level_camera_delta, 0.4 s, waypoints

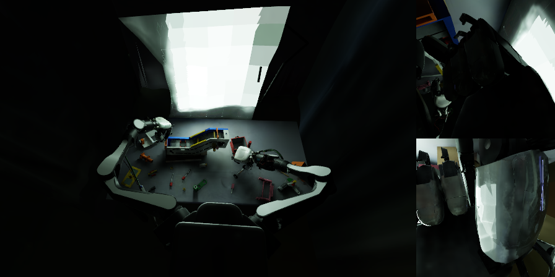R 217 1166 561, -18 97 -17, 77 3 -64, 23, tips 31 95 73, 33 47 77, 27 73 8, 43 70 -3, 56 69 -17. L -231 1065 664, 32 85 -41, 51 21 84, 0, tips 28 -82 75, 28 -55 76, 22 -72 16, 37 -71 6, 54 -70 -5. Camera 1221, 1 84 54, 100 -2 0

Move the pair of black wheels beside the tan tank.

R518498497499508499511t500502500i500498501 L500500500500500500500t500500500i500500500
